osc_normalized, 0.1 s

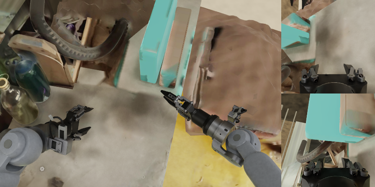R 594 -84 137, 49 85 -19, 8 -26 -96, 46. L 479 147 95, 62 -31 -72, -76 2 -65, 68. Camera 146 -95 1024, 44 9 -89, 20 -98 0

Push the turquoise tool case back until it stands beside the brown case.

done
